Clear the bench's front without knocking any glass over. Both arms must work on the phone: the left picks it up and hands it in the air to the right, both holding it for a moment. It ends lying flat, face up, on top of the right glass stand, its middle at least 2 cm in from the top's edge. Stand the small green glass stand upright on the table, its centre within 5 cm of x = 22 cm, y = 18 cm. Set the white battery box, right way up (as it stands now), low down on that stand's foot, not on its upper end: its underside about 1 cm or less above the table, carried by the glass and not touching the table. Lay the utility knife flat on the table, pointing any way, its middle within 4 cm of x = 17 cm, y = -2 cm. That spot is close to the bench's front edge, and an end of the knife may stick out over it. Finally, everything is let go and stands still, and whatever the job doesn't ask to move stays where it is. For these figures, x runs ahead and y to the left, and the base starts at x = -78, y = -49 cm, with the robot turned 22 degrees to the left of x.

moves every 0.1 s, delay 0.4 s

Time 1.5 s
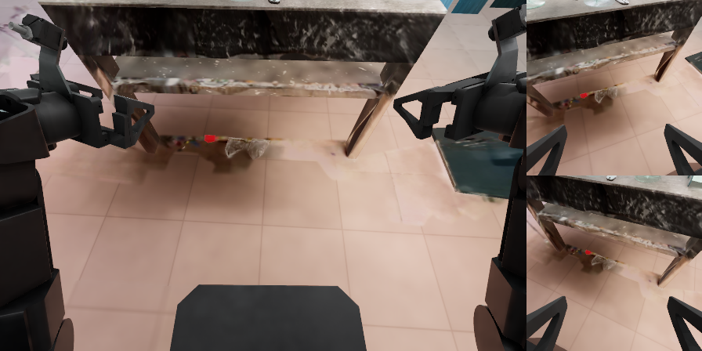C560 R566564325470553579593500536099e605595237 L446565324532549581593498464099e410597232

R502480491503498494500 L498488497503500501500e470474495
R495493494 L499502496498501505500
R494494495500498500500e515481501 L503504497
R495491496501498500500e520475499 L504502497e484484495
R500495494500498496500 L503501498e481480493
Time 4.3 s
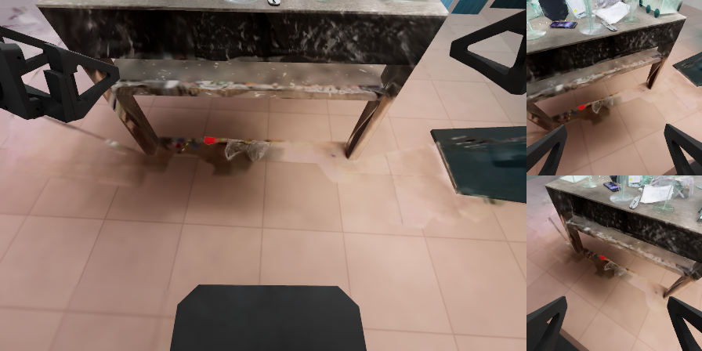C560 R558537317457550575587500550099e628566251 L442547319537545581591500458099e383576236

B520506499
B521506499
B521506499
B521506499
B520506499
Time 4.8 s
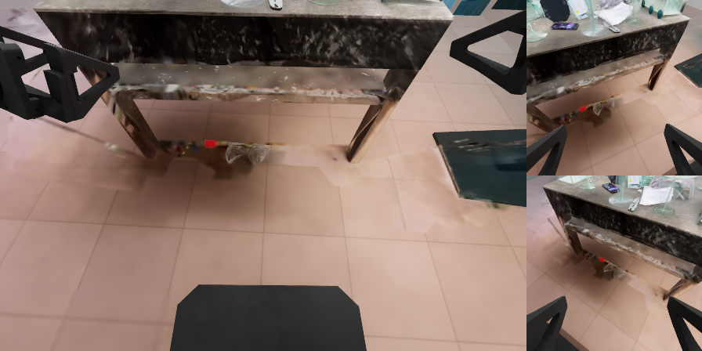C560 R561536317457550576587500549099e631565250 L446546320538545581590500457099e385575237

B520506500
B520506499
B520506499
B520506499
B520506499
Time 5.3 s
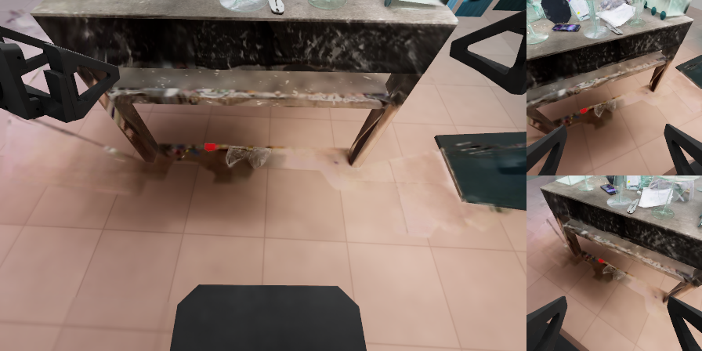C560 R559536316457550575587500550099e628565249 L443546318538545581591500458099e383575235

B520506499
B520505500
B520505500
B521506499
B521506499
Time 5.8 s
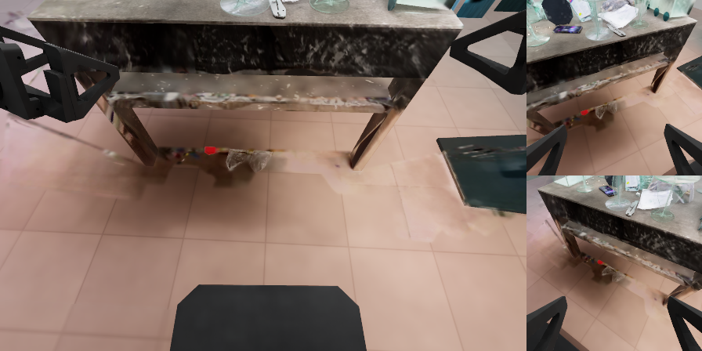C559 R561534317457550575587500549099e631563250 L446544319538545581591500458099e386573237

B521506499
B521506499
B520506499
B520506499
B520506499
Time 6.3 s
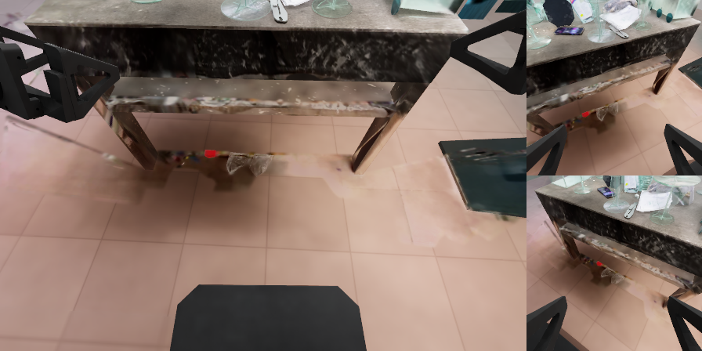C559 R562534315457550575587500550099e632562248 L447544317538545581591500458099e387572234

B520506499
B520506499
B520506499
B520506499
B520506500
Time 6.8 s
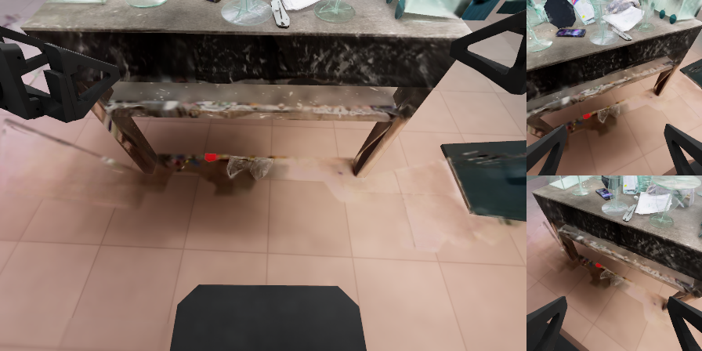C560 R560535317457550575587500550099e630564251 L445545320538545581591500458099e385574237

B520506499
B520506499
B520506499
B521506499
B521506499
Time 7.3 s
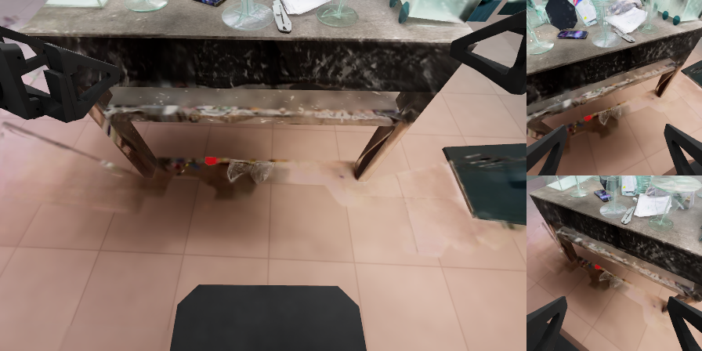C559 R557535314458550576587500549099e626564247 L441545317538545581590500457099e381574235

B521506499
B521506500
B520506499
B520506499
B520506499
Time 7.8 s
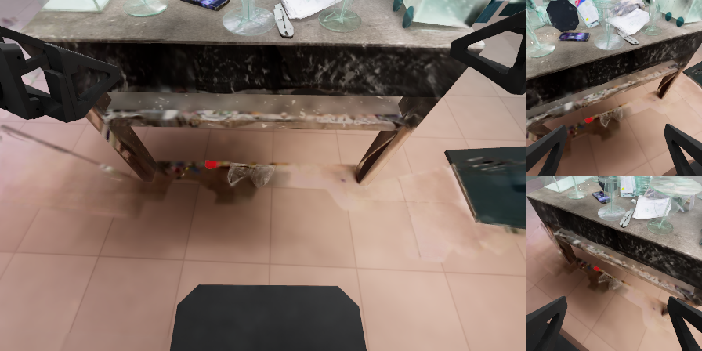C559 R558537316457550575587500550099e628566250 L443547318537545581591500458099e383576235

B520506499
B520506499
B520506499
B520506499
B520506499
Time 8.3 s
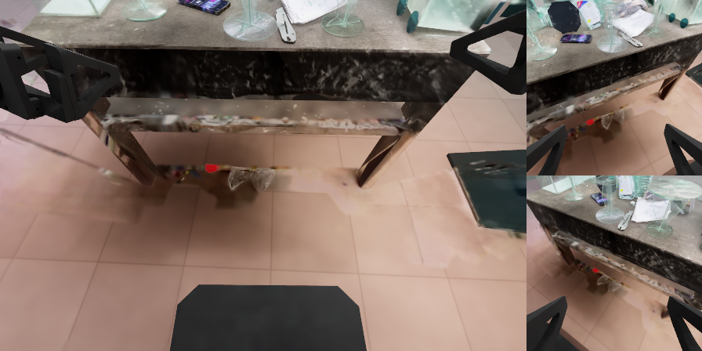C560 R560536317457550575587500549099e630565251 L445546320538545581591500458099e385575237

B520506500
B520506500
B520506499
B520506499
B520506499
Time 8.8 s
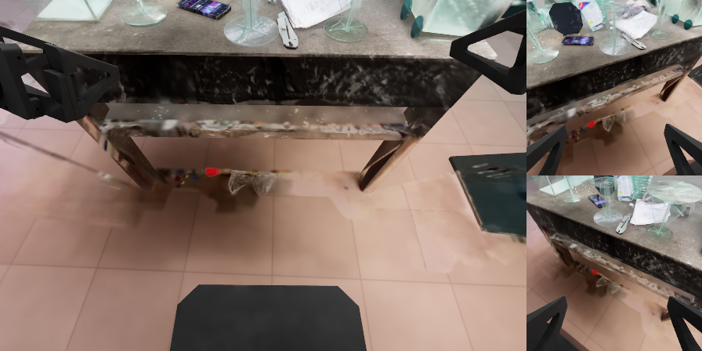C560 R559538318457550576587500549099e628567252 L443548321538545581590500457099e383577239

B521506499
B521506499
B521506499
B521506499
B520506499
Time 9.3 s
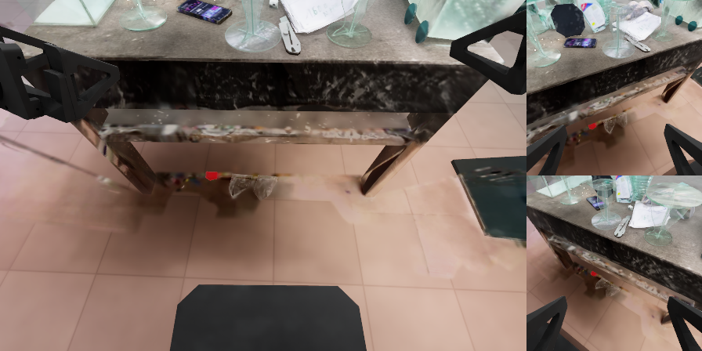C559 R560534320457550575587500550099e630563254 L444544323538545581591500458099e384573240

B520506499
B520506499
B520506499
B520506499
B520506500
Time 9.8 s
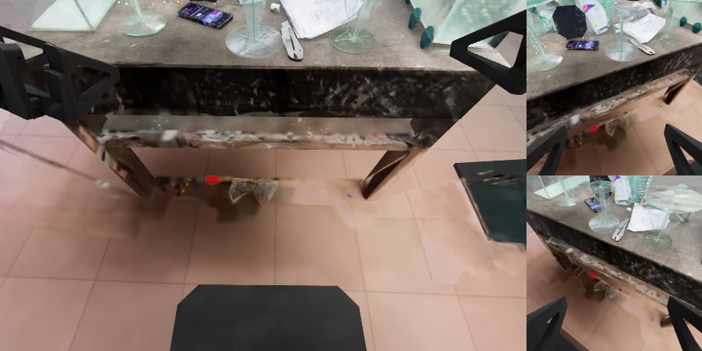C560 R557535316458550576587500549099e626564249 L441545319538545581590500457099e381574236

B520506499
B520506499
B520506499
B520506499
B520506499
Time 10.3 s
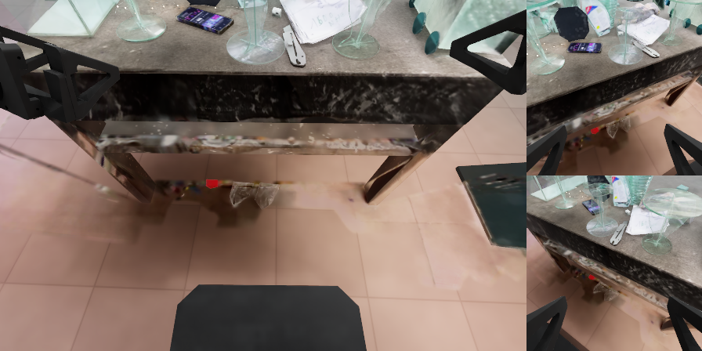C560 R565536316456550575586500550099e635564250 L450546317537545581591500459099e390574234

B521506499
B521506500
B521506500
B520506499
B520506499
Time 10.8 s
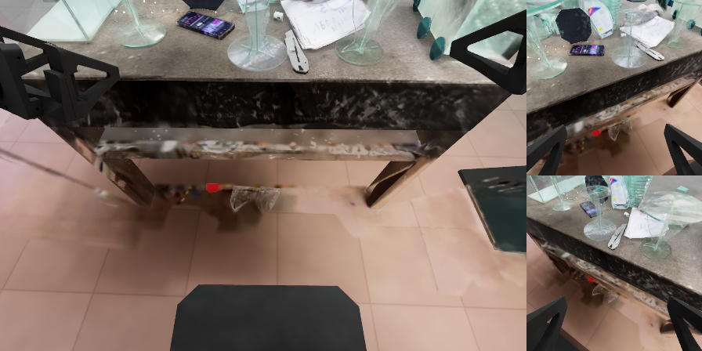C560 R564534316457550575587500550099e634563250 L449544319538545581591500458099e389573236

B520506499
B520506499
B520506499
B520506499
B520506499
